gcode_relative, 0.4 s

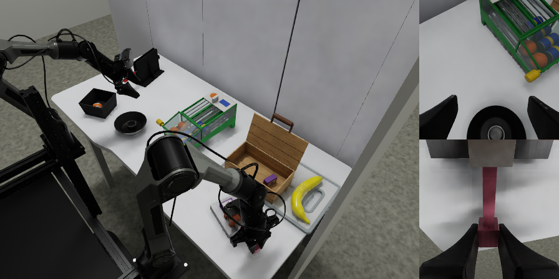R 210 -449 42, -5 -21 -98, 96 -28 1, 20. L 293 212 191, 52 -38 -77, -59 -81 0, 80. Camera -122 -603 836, 48 49 -73, 72 -70 0

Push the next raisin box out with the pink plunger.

T1 G91 G1 X0.4 Y-1.9 Z-0.1 A0.5 B-0.2 C0.4 S35.6
T2 G91 G1 X0.0 Y0.0 Z0.0 A0.0 B0.0 C0.0 S79.9
